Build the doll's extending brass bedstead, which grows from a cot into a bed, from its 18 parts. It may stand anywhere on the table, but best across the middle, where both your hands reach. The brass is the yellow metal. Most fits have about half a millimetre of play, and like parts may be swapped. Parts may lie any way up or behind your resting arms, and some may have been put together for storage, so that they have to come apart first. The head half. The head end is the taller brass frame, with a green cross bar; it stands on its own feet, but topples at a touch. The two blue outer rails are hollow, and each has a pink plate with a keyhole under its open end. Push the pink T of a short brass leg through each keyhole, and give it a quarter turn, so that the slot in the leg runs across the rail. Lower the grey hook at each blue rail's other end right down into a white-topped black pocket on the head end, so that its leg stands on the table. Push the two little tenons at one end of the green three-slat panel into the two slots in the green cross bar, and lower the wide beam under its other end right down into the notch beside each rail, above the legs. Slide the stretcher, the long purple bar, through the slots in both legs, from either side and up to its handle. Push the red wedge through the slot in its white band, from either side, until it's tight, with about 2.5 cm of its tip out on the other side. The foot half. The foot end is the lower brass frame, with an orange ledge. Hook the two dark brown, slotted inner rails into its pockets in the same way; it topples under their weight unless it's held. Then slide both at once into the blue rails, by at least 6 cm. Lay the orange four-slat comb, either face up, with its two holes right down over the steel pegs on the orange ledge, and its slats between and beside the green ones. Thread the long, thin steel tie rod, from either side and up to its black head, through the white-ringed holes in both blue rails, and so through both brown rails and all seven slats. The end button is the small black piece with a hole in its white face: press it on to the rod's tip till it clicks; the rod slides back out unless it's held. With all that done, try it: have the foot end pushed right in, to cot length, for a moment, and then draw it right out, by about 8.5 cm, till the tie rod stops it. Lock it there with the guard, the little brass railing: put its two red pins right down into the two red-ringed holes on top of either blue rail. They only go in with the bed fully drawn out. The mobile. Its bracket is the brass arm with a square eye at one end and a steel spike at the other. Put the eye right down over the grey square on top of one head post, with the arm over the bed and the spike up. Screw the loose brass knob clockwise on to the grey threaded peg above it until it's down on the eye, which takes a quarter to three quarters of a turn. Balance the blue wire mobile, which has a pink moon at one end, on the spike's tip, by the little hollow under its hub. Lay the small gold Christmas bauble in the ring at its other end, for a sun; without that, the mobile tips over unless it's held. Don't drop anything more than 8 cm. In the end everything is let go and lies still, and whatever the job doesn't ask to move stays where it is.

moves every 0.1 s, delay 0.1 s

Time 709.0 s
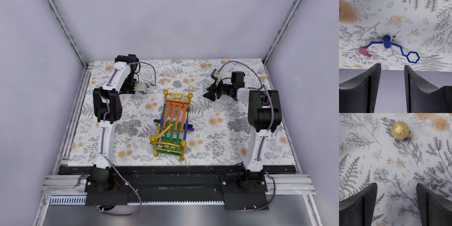C560 R543727417419538545549499587049 L421725416470596502497501400030

R501504500 L496498508504498501500
R501505499 L495499505
R500506498 L495501504
R500504498 L495501504
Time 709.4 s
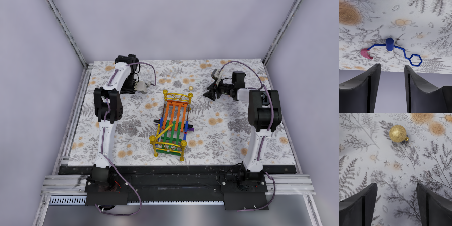C560 R543728417419537545548499588049 L421724417470595503498502400030

R500502498 L496501504
L496501504
L497501503
L498502502
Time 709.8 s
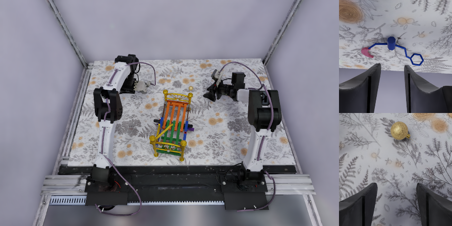C560 R543729416419537545548499588049 L420724417470595504499503400030

L499502501
hold
L501502499
L500502499
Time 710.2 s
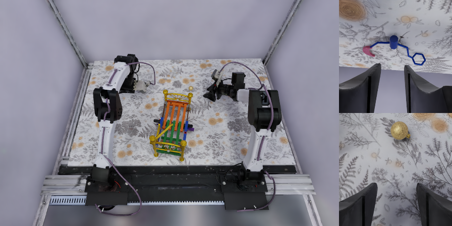C560 R543729416419537545548499588049 L420724418470595505499504400030

L500502499
L500502499
L500502499
hold
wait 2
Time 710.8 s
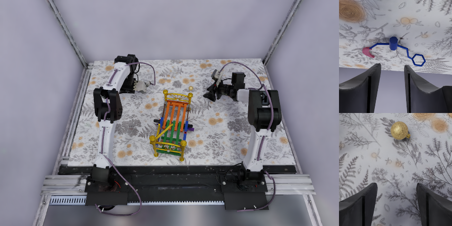C560 R543729416419537545548499588049 L420725418469595504499504400030

hold
R495502496498496500500 L500501502501501500500
R490505493496491499500 L499503506502501500500
R482506498496485500500 L497510505
R476503508497481500500 L494518504501502501500
R473501515499479501500 L493521500499501501500
R471502511498479501500 L493517497497502501500
